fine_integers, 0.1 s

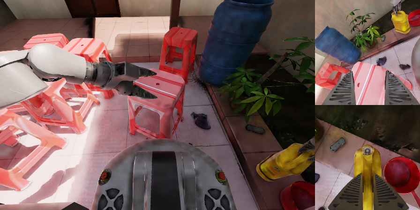R 240 -663 283, 10 -19 -98, -89 -46 0, 26. L 442 42 522, 43 -69 -58, -82 -3 -57, 90. Base. Head 0 50. Camera 40 26 881, 64 0 -77, 0 -100 0
24026,-66288,28276,25783,-15593,2755,2650,44199,4173,52215,16871,-21051,13851,8954,0,0,0,0,8791

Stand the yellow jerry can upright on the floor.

23809,-66281,28633,25787,-15607,2724,0,44198,4160,52221,16854,-21047,13836,8935,0,0,0,0,8795
